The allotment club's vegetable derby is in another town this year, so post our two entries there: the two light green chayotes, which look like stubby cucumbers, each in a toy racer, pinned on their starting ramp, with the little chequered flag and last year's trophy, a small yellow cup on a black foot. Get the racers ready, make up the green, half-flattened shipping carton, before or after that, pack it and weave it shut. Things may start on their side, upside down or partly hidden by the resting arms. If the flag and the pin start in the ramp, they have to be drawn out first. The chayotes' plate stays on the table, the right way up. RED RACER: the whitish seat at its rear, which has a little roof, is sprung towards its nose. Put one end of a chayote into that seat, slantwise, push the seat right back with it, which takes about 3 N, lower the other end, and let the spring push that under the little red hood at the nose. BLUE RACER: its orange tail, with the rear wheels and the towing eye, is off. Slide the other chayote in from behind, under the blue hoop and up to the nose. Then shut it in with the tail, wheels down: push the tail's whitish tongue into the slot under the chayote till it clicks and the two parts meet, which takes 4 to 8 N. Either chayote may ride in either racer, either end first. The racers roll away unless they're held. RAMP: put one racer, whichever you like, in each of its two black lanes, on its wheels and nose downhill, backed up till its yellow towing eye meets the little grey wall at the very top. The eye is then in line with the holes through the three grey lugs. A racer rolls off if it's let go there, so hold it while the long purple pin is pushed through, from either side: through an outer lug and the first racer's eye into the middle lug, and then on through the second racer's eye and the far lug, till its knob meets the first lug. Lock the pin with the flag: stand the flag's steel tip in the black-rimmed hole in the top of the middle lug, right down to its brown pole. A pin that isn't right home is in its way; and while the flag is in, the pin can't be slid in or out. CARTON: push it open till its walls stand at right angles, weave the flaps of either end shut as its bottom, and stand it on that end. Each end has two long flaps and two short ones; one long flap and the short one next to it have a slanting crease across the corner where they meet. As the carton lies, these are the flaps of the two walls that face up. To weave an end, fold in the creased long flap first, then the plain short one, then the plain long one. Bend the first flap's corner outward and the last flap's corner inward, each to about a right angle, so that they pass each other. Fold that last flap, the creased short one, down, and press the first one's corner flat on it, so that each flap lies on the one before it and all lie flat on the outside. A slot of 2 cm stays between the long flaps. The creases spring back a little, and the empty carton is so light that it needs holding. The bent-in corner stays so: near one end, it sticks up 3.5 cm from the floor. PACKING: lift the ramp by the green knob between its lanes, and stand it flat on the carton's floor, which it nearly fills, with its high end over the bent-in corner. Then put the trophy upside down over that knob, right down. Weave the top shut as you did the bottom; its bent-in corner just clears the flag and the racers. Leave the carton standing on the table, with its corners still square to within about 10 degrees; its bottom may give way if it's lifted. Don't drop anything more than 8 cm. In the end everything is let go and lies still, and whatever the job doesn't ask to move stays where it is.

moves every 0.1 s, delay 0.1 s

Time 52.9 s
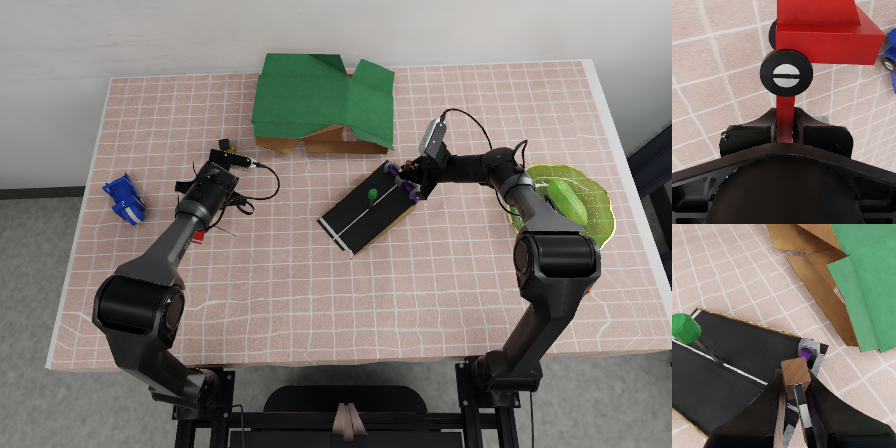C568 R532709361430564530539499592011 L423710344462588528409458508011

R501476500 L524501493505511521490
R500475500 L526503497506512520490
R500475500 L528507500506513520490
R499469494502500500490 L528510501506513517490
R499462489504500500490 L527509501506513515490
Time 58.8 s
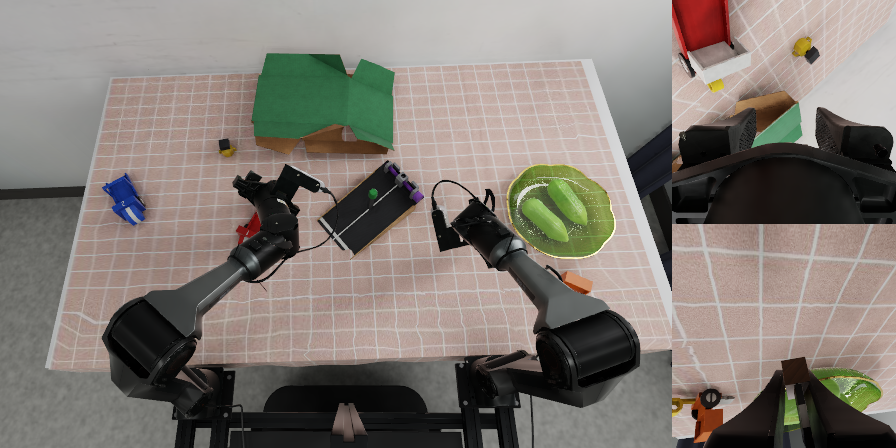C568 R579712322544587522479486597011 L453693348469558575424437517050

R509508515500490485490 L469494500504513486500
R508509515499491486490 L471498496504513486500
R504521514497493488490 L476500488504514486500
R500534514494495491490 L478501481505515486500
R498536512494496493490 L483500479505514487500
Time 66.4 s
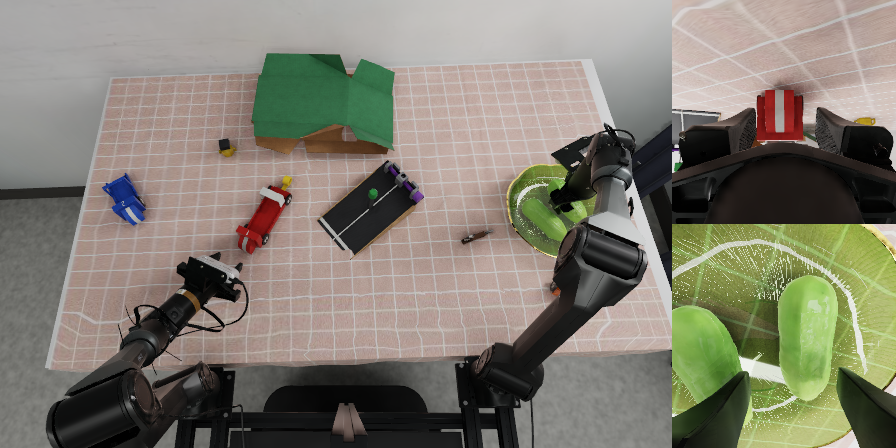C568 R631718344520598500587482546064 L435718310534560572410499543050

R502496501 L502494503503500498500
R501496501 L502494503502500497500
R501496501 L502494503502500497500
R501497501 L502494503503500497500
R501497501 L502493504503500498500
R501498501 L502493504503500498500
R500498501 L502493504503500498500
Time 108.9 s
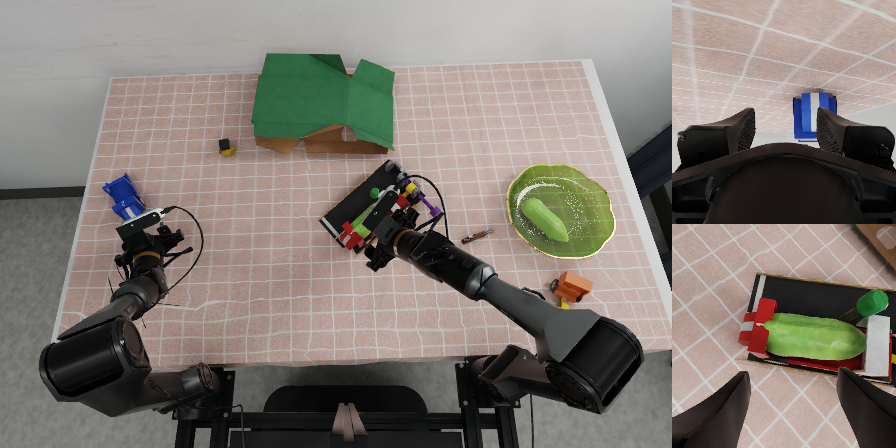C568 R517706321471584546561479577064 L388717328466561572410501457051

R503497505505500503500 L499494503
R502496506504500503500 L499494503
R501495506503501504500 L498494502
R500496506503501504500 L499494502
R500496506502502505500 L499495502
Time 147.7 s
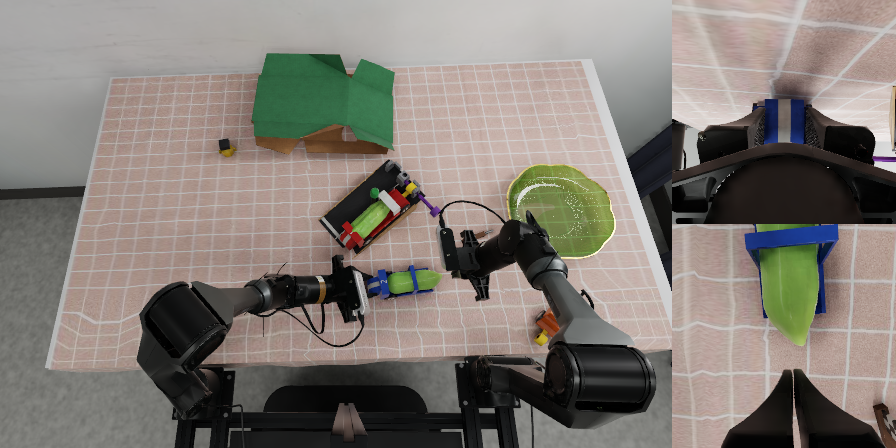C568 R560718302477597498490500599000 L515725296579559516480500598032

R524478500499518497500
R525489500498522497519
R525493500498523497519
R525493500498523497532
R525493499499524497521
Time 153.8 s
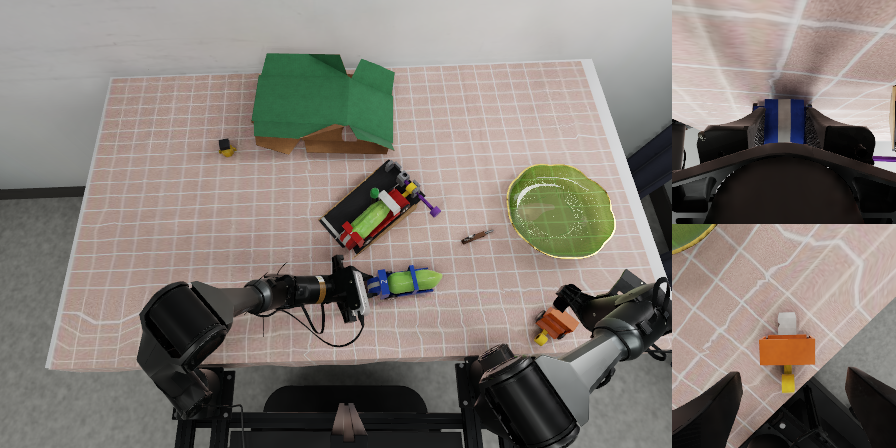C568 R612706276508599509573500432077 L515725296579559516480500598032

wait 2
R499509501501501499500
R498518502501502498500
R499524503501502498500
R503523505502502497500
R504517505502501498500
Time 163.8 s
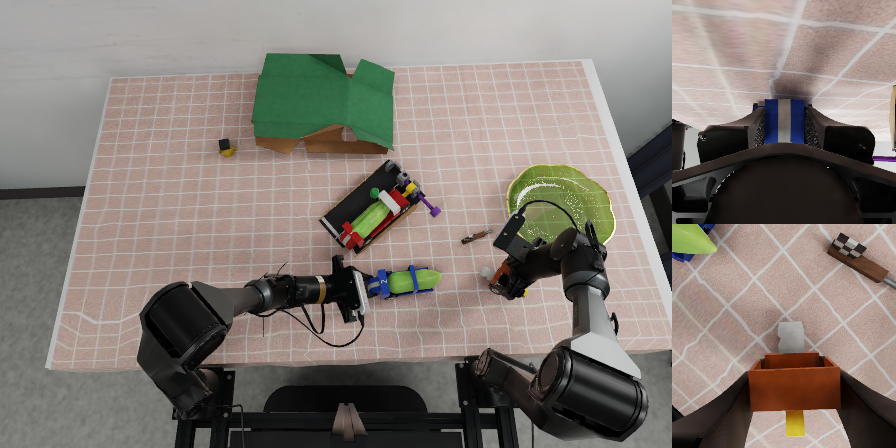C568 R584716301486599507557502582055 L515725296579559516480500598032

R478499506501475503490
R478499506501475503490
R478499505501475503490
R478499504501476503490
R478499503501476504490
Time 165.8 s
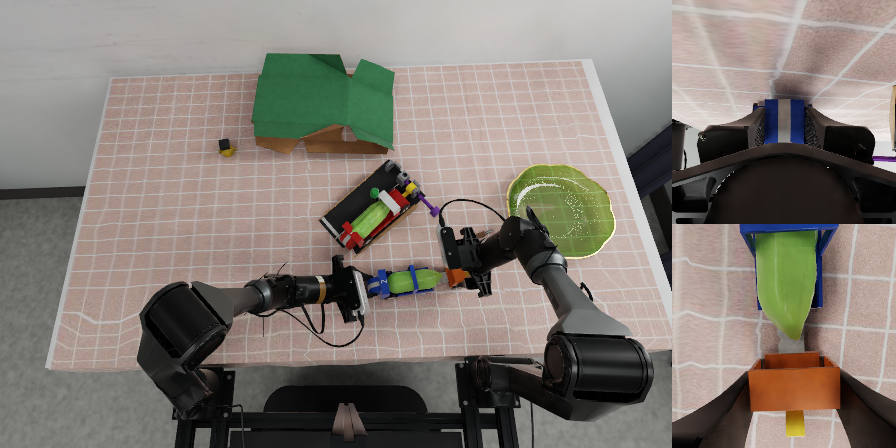C568 R561721304478597498484498599055 L515725296579559516480500598032

R497500499
R497500499
R497500499
R497500499
R497500499
R497500499
R498500499
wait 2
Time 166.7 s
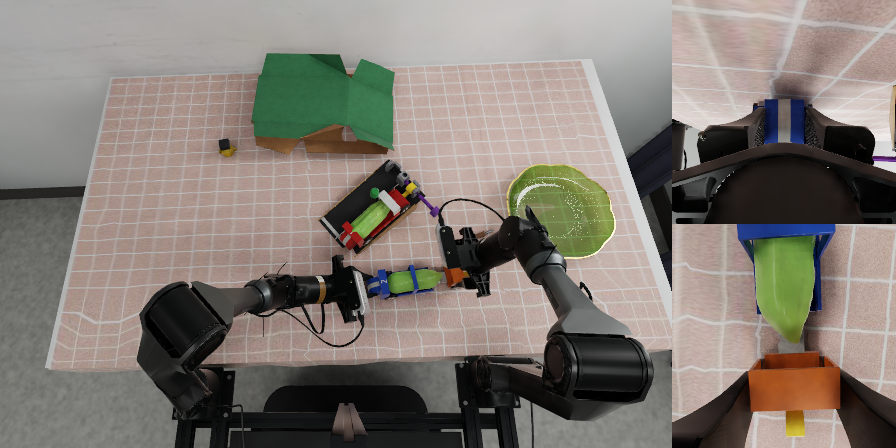C568 R561721304477597498485499599055 L515725296579559516480500598032

hold
R497500499
R494500498
R492500498
R492500498
R492500499
R492499499
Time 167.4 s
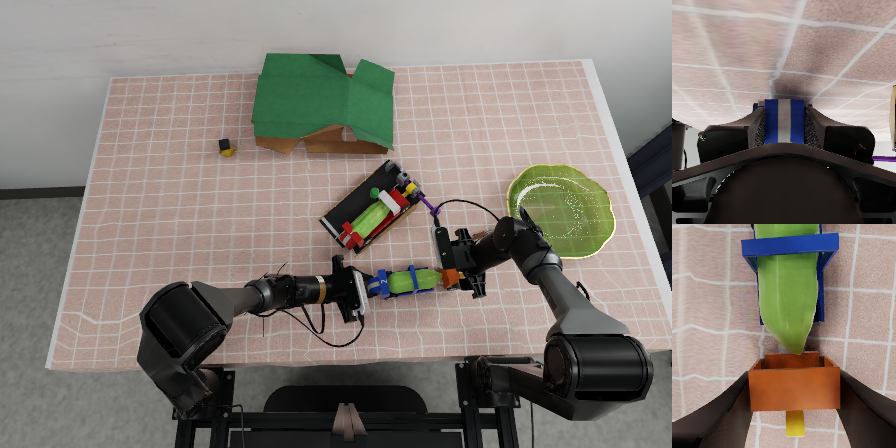C568 R558721303477597497485500599055 L515725296579559516480500598032

R489499499
R487499498
R485498497500500502490
R485498497
R483498496499500504490 L505500502
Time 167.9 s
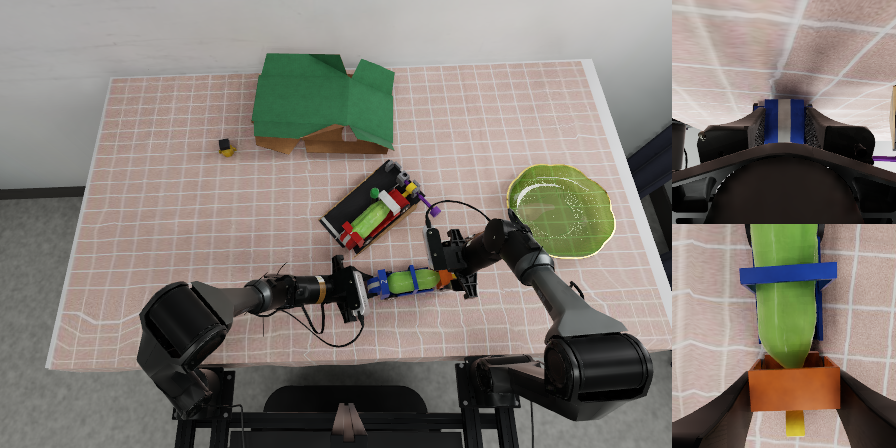C568 R554721303477597497485500599055 L515725296579559516480500598032

R480498495499500507490 L510499503
R479498495499500508490 L513499504
R477498494498500509490 L517499504
R477498494498501509490 L516499504
R478498494498501509490 L514499504
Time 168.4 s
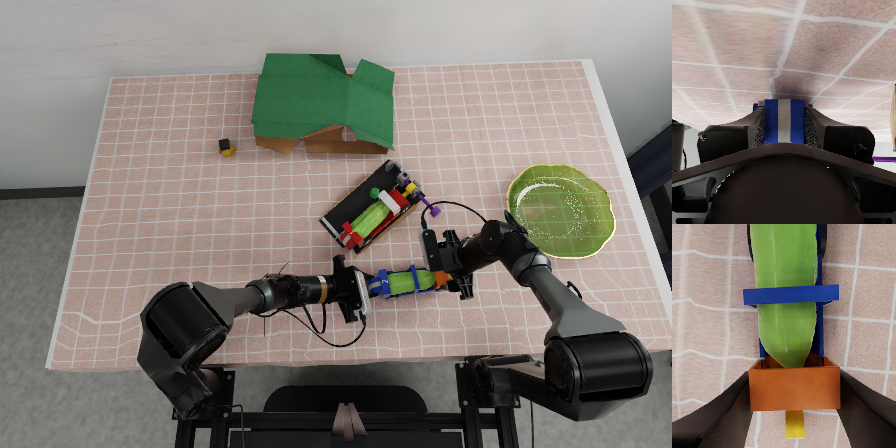C568 R552721303476597497483499599055 L516725296579560516480500598032

R477498494497502509490 L513499504
R477498494497502508490 L513499504
R477498494497502508490 L513499504
R477498494497502508490 L513499504
R483498495498502506490 L510499503
R488498496498502504490 L507499503
R491498497498502503490 L505499502
R491498497498502504490 L505499502
R494498497498502503490 L503500502
R497498498499502502490 L501500501
R499498499499502501490 L500500501
R502498499499502500490 L498500501
R504498499499502499490 L497500500
R504498499 L498500499
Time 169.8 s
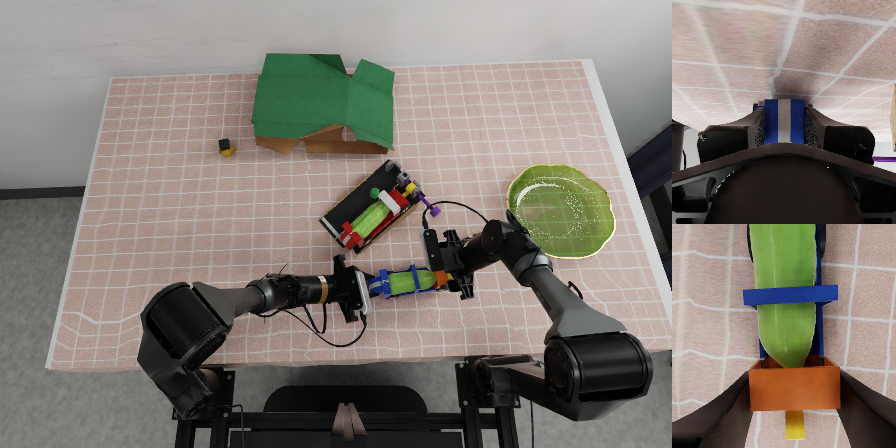C568 R552721303475597497484499599055 L516725296579560516480500598032

R504498500
R504498500
R504498500
R504498501
R504498501
R504498501
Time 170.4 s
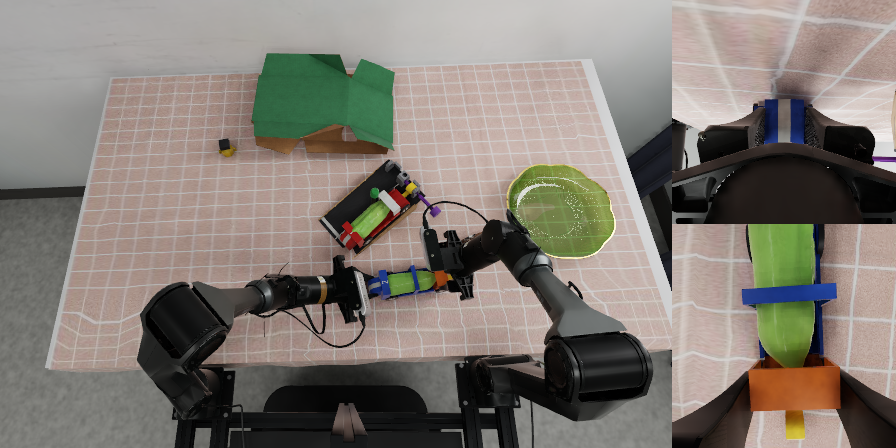C568 R552721302474597496485500599055 L516725296579559516480500598032

R504498501
R505498501
R504498501
R504498502
R503498502
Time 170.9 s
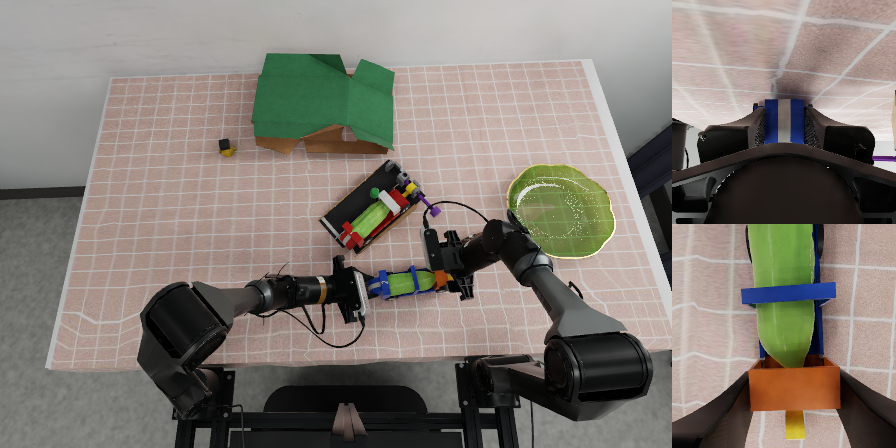C568 R552721302474597496486500599055 L516724296579559516481500598032

R503499502
R503499502
R503499501
R503499502
R503499502
R503499502
R503499502
R503499502
R503499501
R503499501
R503499501
R503499501
R503499501
R502499501
R502500502
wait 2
R496500499
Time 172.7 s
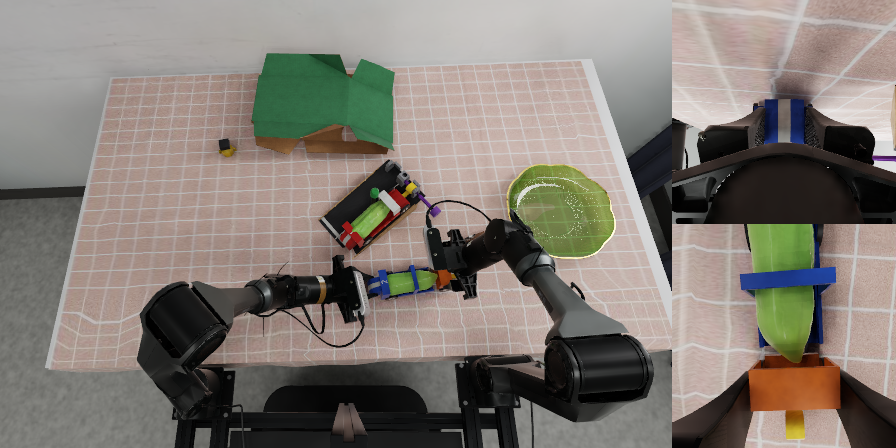C568 R554721303476597497486500599055 L515724296579559516480500598032

R495499499
R495500499
R489500497499499503490 L505499501
R484500496499499505490 L509499502
R479500495499500506490 L513499503
R475500493498499508490 L517499504
R472500491497499509490 L514499502
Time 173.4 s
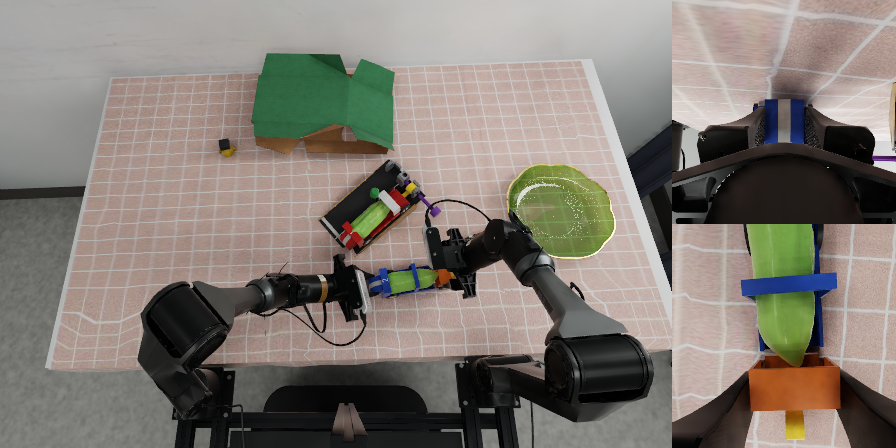C568 R554721304476597499486498599055 L516724297579560517480499598032

R467499489496499510490 L513499500
R467499489496499510490 L513499500
R468499488496499510490 L513499500
R468499488495499510490 L513499500
R468499488495499510490 L513499500
R468499488495499510490 L513499500
R468499488495499510490 L513499500
R475499490496499507490 L510499499
R481499491496499505490 L508499499
R485499492497500504490 L507499499
R488499492497500503490 L506499498
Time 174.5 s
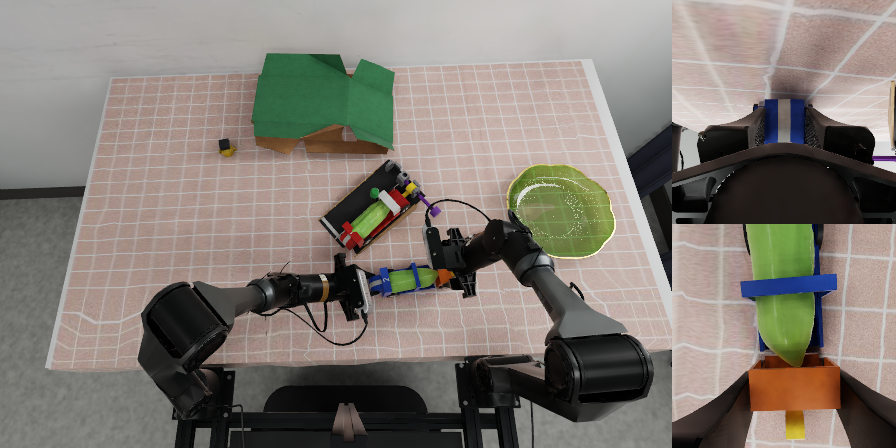C568 R554721304477597499486497599055 L516724297578560517480499598032

R491499493497500502490 L505500498
R493499493497499501490 L504500498
R493499493497499501490 L502500497
R492499493497499502490 L499500497
R492499494498499502490 L496500496
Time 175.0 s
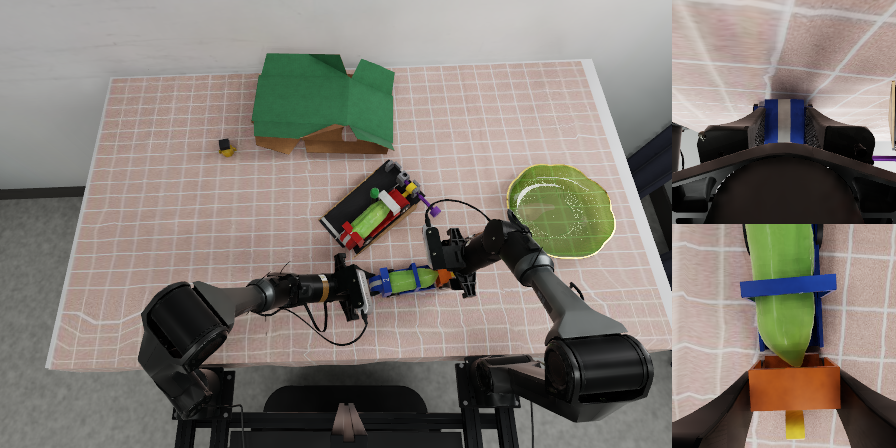C568 R554721304477597499486498599055 L516724297578560517480499598032

R493499495 L497500496
R493499495 L498500497
R494499495 L499499498
R494499495 L499499498
R494499496 L500499498
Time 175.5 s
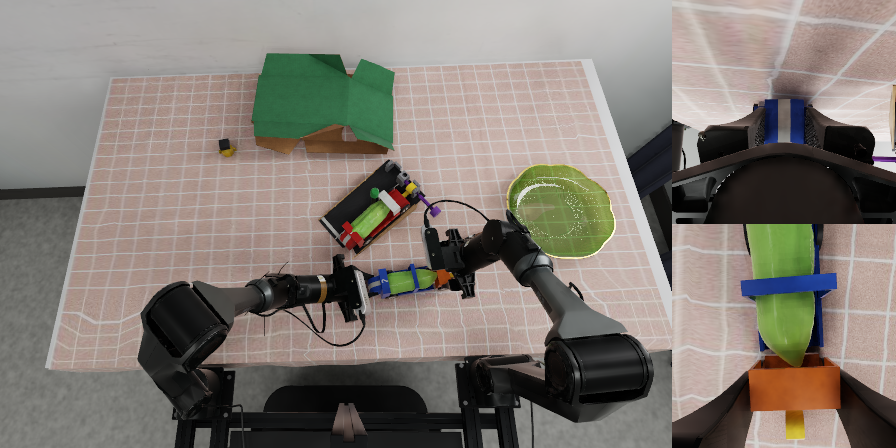C568 R553721303477597498486498599055 L515725297579559516480500598032

R494499496 L500500498
R494499496
R494499496
R494499496
R495499496
R495500497
R496500497
R496500497
R496500497
R496500497
R496500497
R497500498
R497500498
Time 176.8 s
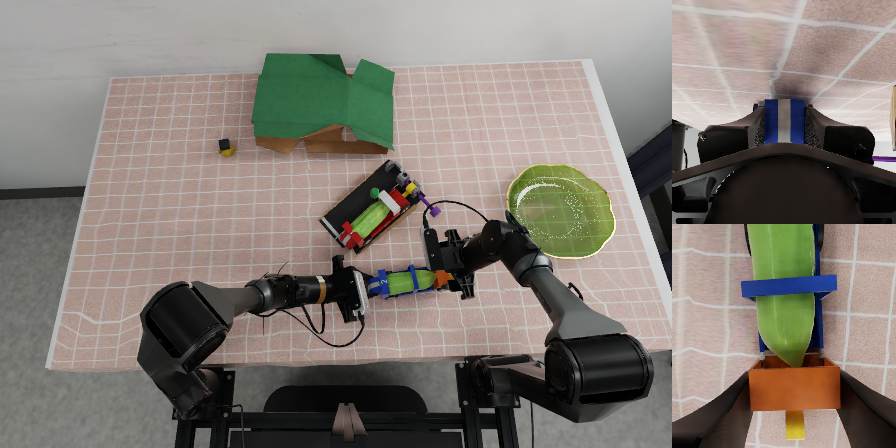C568 R553721303476597498485499599055 L515725296579559516480500598032

R498500498
R499500499
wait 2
R494500498499500502490 L506499502
R488500497498499504490 L512499503
R484500496498499506490 L516499504
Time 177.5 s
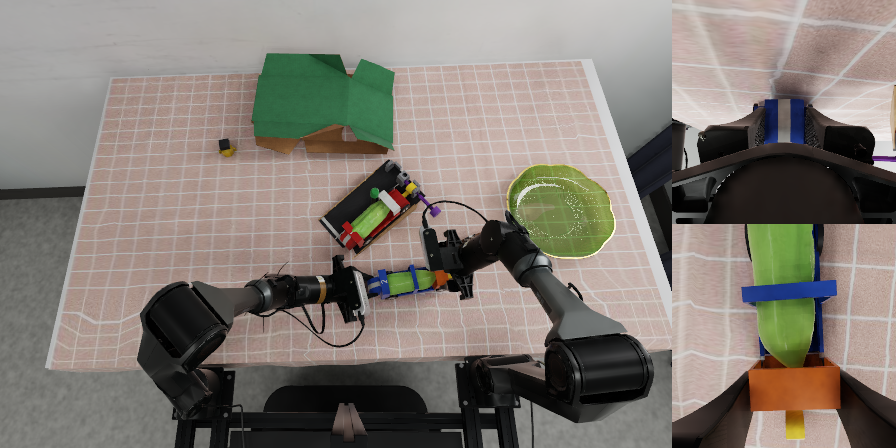C568 R552721303476597498485499599055 L515725296579559516480500598032

R480500495498499507490 L521499505
R474499494497500509490 L519499505
R468499492496500511490 L517498504
R468499492496500511490 L516498504
R469499492496500510490 L516499504
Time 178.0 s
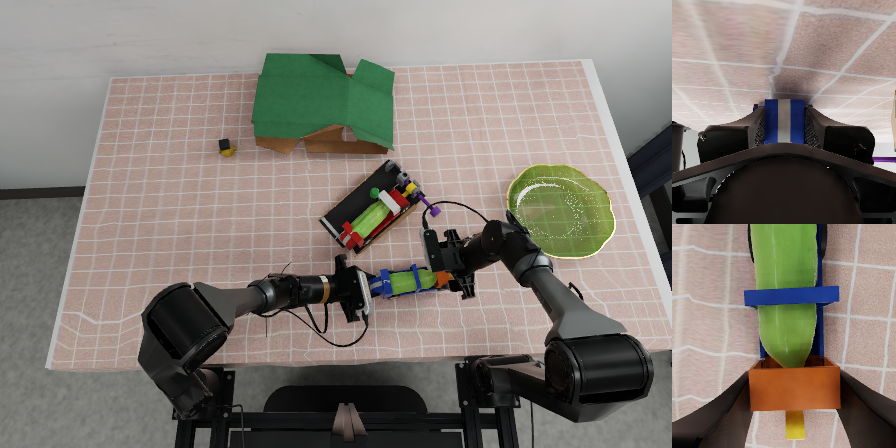C568 R552721303476597498483497598055 L517725297578560516480499598032

R469499491496500510490 L516499504
R469499491496500510490 L516498504
R469499491496500510490 L516498504
R469499491496500510490 L516498504
R476499493496500508490 L512499503
R482499494496500506490 L508499502
R486499495497501505490 L505499502
R486499495496501505490 L506499502
R489499495497501504490 L504499501
R492499496497501503490 L502499501
R495499497497501502490 L500500501
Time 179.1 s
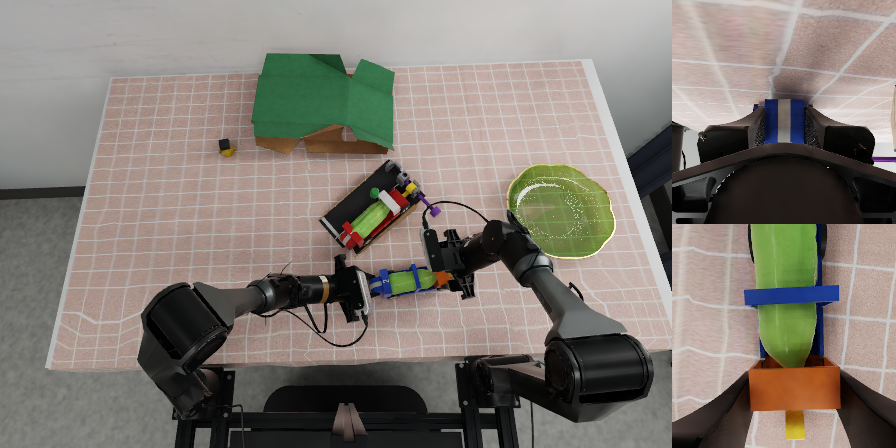C568 R552721303475597498483497598055 L516725297578560516480499598032

R498499497497501501490 L499499500
R501499498 L498499500
R503499499498501500490 L497500500
R503499500 L498499500
R502500501 L498499501
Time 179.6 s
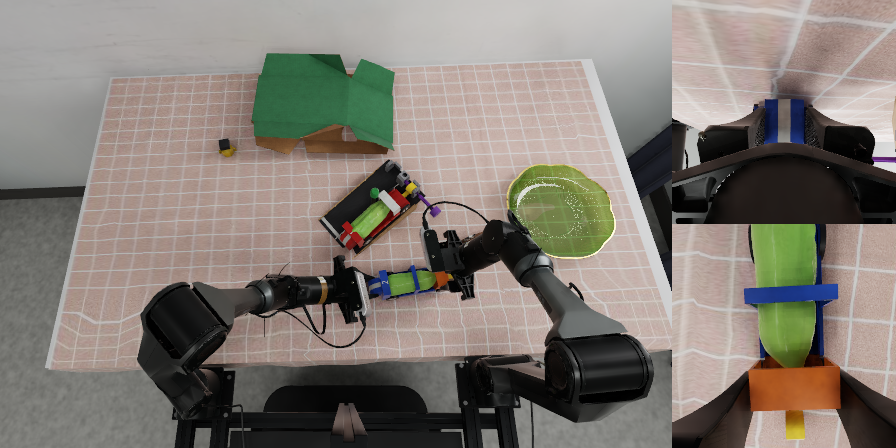C568 R552721302474597497483499599055 L516725296579559516480500598032

R502500501 L498499502
R502500501 L498499502
R503500502 L499499502
R503500502 L499499502
R503500501 L499499502
R503500501 L499499502
R503500502 L499499502
R503500501 L499499502
R503500501 L499499502
R503500501
R503500501
R503500501
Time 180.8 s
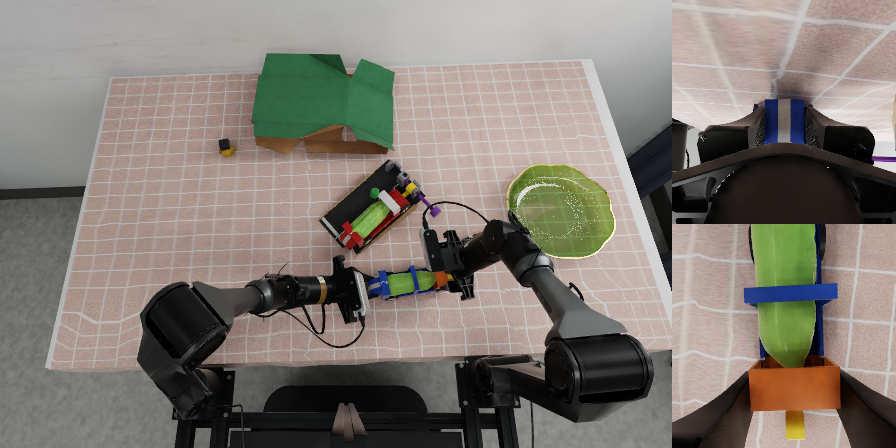C568 R552721302474596497483499599055 L516725296579559515481500598032

R503500501
R503500501
R503500501
R503501501
R502501501
R502501501
R502501501
R502502501
R502502500
R502502500
R502502500
R501501500500500499520
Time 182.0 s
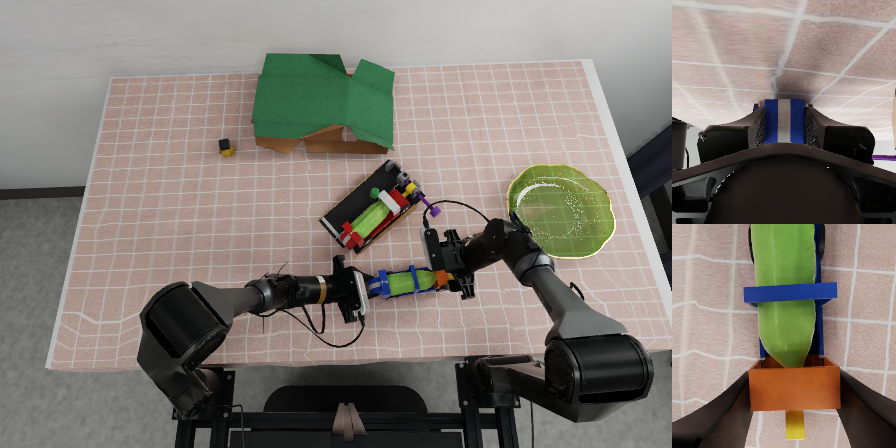C568 R552720302474596497484499599055 L516724296579559516481500598032

R500500500500501500520
R500500500500501500515
L502499497
R501500503 L502499497
R501500503 L502499497
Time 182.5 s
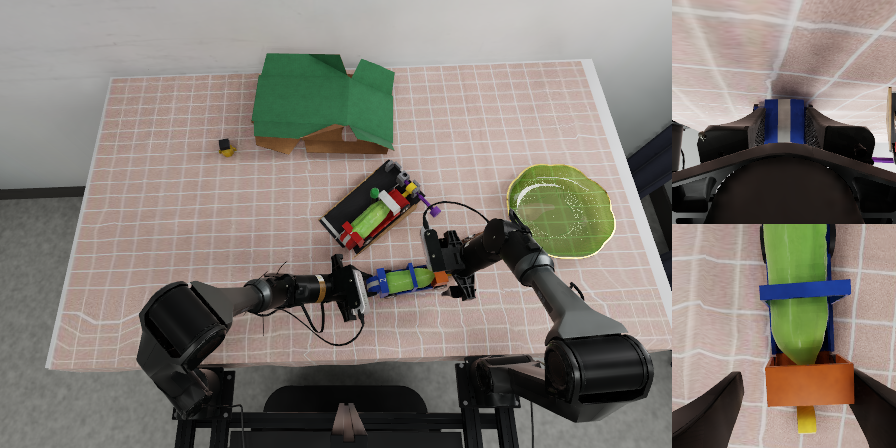C568 R552720302474596495483500599075 L515725297579560517479500598032

R500500503 L502500497
R504486504 L502499497
R507471505 L502499497
R508469505 L502499497
R502471516502506503500 L502499497
R496474527502510506500 L502499497
R494479528503511506500 L502499497
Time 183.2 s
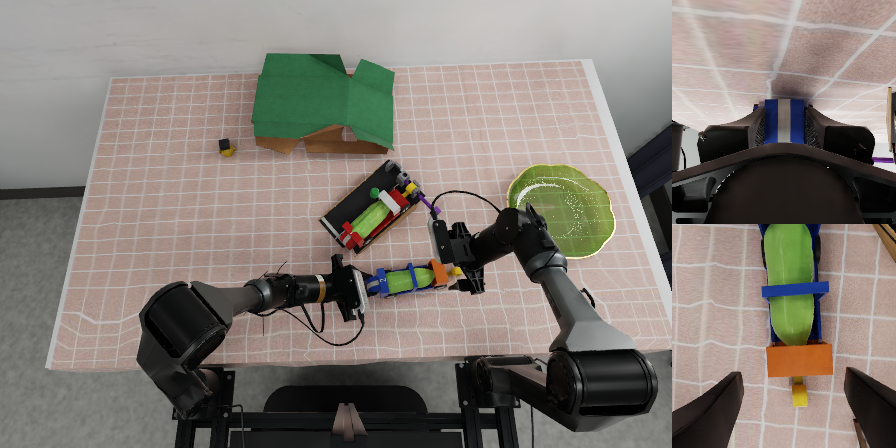C568 R554710304472596496485500599075 L515725297579560517479500598032

R489483532502513508500 L502499497
R486486535501515510500 L502499497
R488489531501513509500 L502499498
R487488533502514510489 L501500498
R485487537502515510489 L501499498
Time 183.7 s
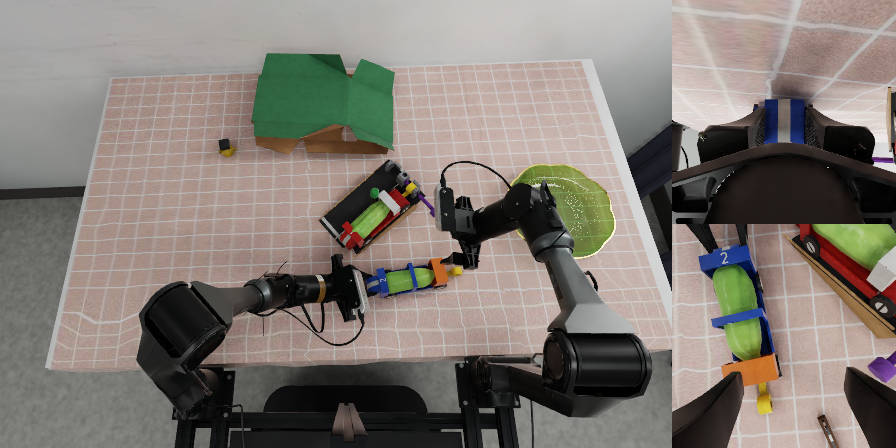C568 R550703316462592503501497600072 L515725297579560517479500598032

R487489533502513509494 L501499498
R488488536502514509488 L493487496500501500490
R487487539503515509488 L484476494
R489488536503514508494 L484474494
R489488537503515509490 L477476493
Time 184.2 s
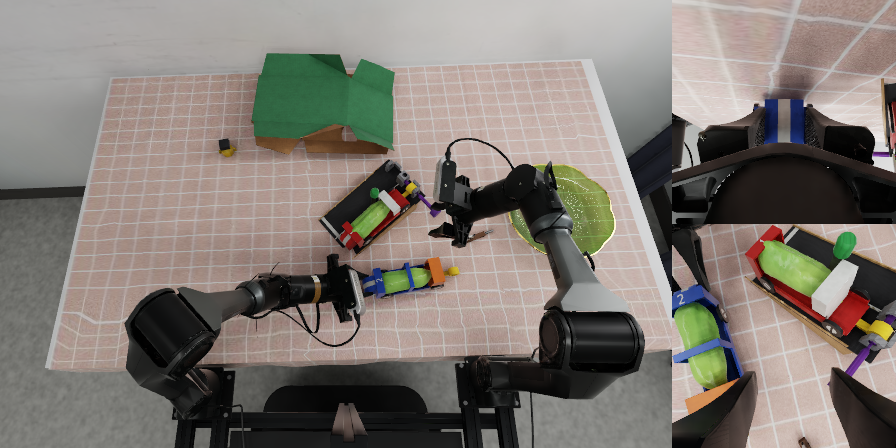C568 R545699327452587510517498598053 L512721296578560517479500598032

R488487538503515509490 L470480491
R488487537503515509495 L469483491
R488486538503516509500 L469482489
R487486539503516510500 L469479487
R488487537503514509500 L472480487501503498490
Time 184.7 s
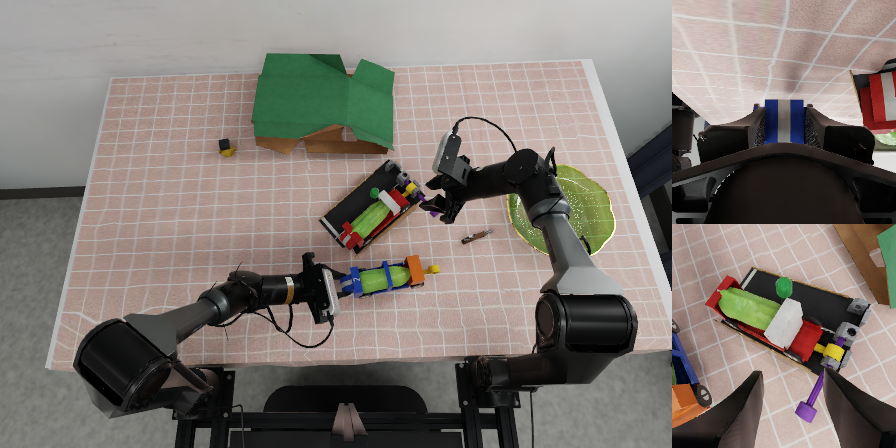C568 R541694339445581521535500594044 L498713294577561518478499597032

R491491526503510506500 L477475485505502496490
R495495516502506503500 L481468485509500494490
R497498510502504501500 L487470487509500493490
R498499509502503500500 L485474502508495492490
R498499508502503500500 L482477517508490490490
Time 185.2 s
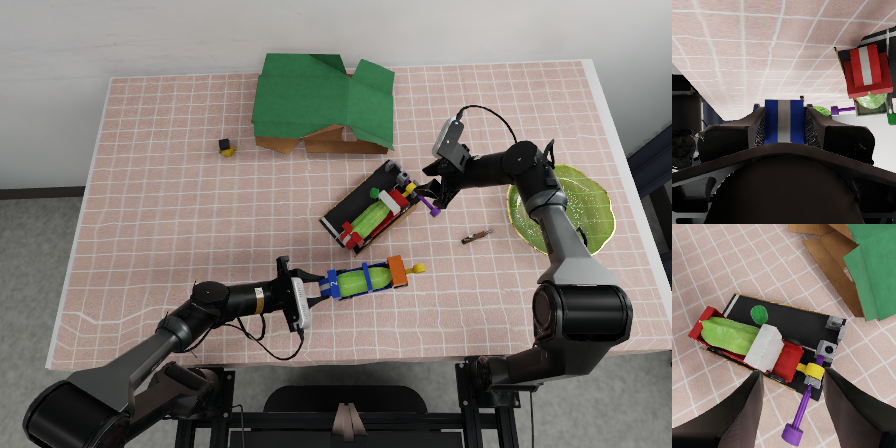C568 R539692345442577526543501591044 L489703291580554525476492597032

R498499508502503500500 L486483517506491492490
R499499508502503500500 L486486523505490492490
R499499508502503500500 L484489529504488492490
R499499508503502500500 L484491530503488492490
R499499508503502500500 L482495532502488493490
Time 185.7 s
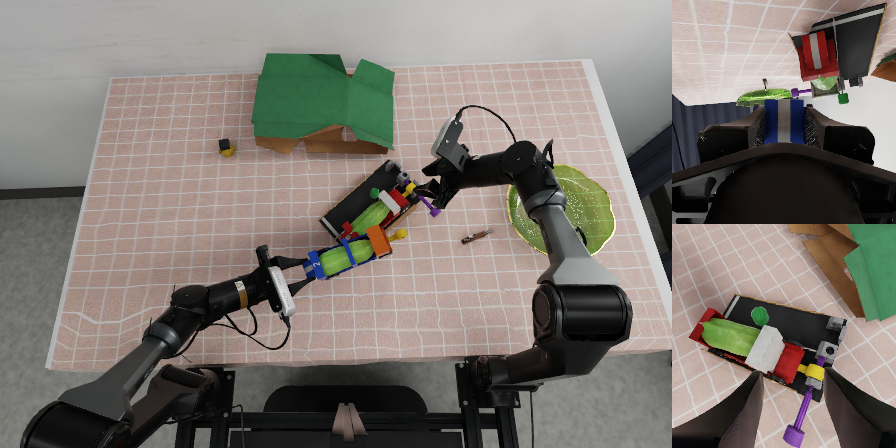C568 R539692345442577526543502590044 L481698300579544542459487590032

R500499508503502500500 L480498534501488494490
R500499508502503500500 L482499531501489495490
R499499508502502500500 L482504532500490495490
R499499508502502500500 L483507534499490495490
R499499508503502500500 L485506533499492496490
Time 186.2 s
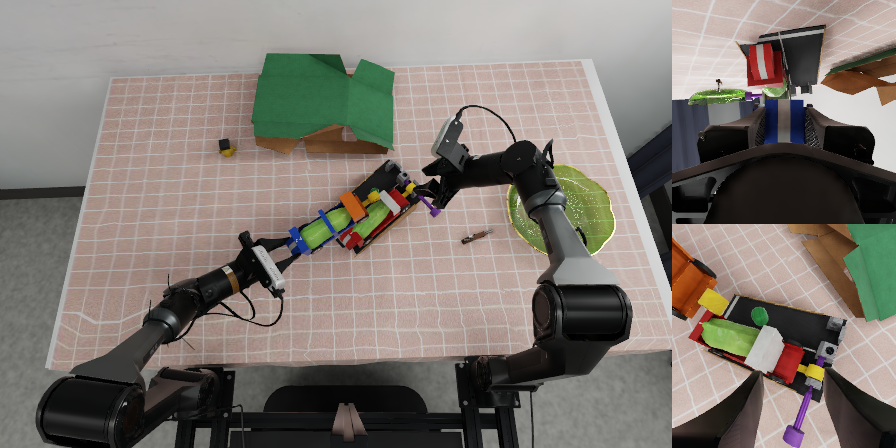C568 R539691346442577526543502590044 L472701313572542555443491582032

R499500507502502500500 L491513530497494497490
R499500507502502500500 L497521528495497497490
R499499507502502500500 L500522524494499497490
R499500507502502500500 L508519518497500497490
R498500507502502500500 L513514513
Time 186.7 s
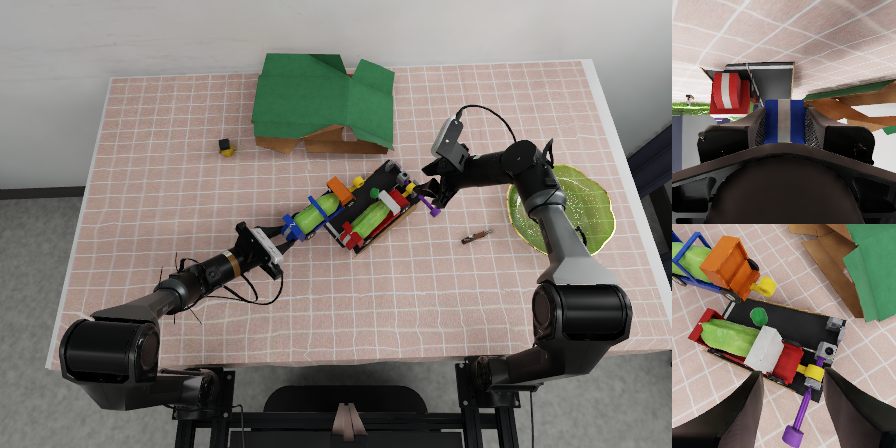C568 R539691346442577526543502590044 L468711323568547557436499577032

R498500507502502500500 L516511510502501497490
R499499507502502500500 L516507509503501497490
R499499507502502500500 L514504508503501497490
R499499507502502500500 L513501507503501497490
R499500507502502500500 L512499507503502497490
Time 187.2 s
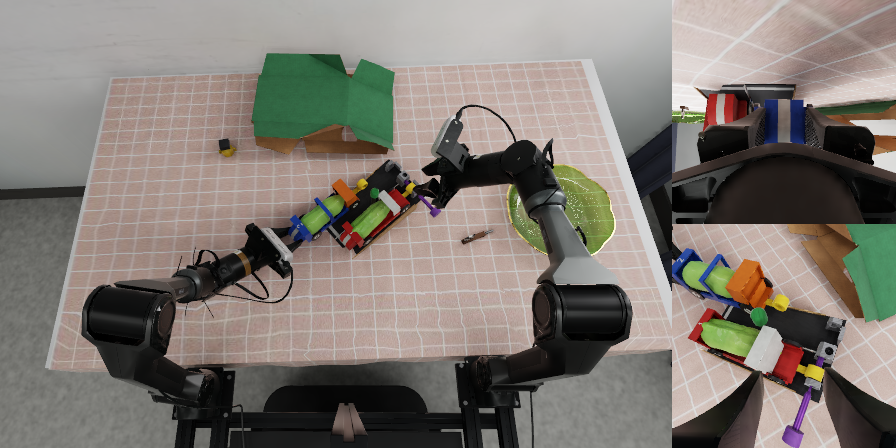C568 R539691346442577526543502590044 L472719325567549556435501576032

R499499507502502500500 L512499507504502497490
R499499506502502500500 L512499506504502498490
R499499506 L512499506504502498490
R499499506 L511497506503501497490
R500499506 L509495506503501497490
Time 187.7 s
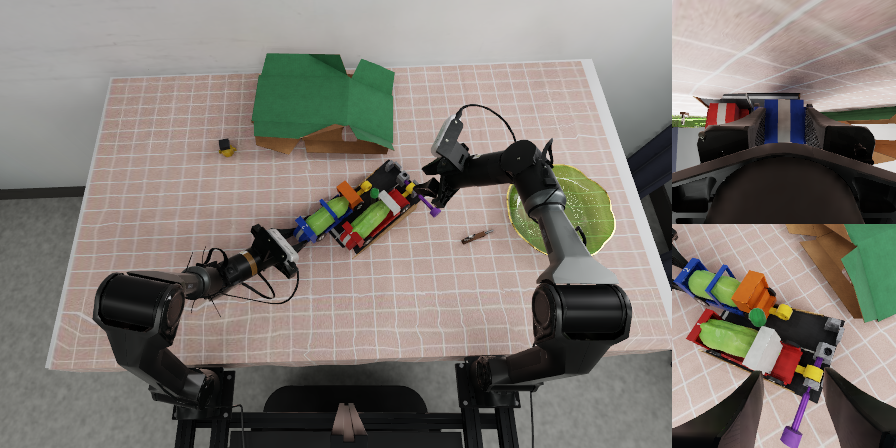C568 R539691346442577527543501590044 L474722325567549556435501576032

R500500506 L507493505503501497490
R499500505 L506493505504502497490
R499500505 L506493504504502497490
R500500505 L506492504504502497490
R499500505 L506492504503501497490
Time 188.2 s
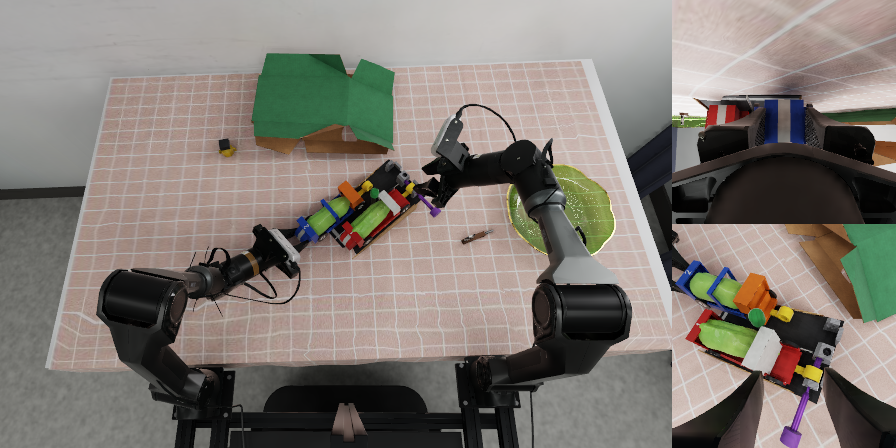C568 R539691346442577527543501590044 L475722325567548556435501576032

R499500505 L505493504503501497490
R499500505 L505493504503501497490
R499500505 L506493504503502498490
R499500505 L506493504503502498490
R500500504 L506493504503502498490
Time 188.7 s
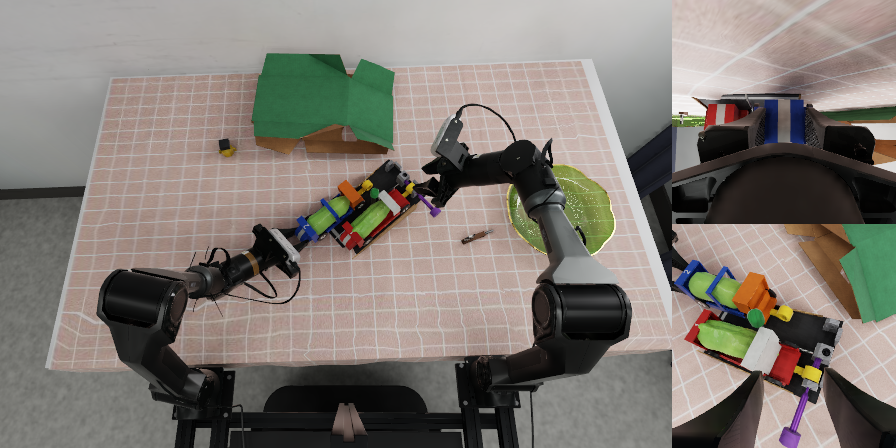C568 R539691347443577527544500590044 L475722326567548557435501576032

R500499503 L505493504503502498490
L505493503502502498490
L506493503502502498490
L506493503502502498490
L505493503503502498490
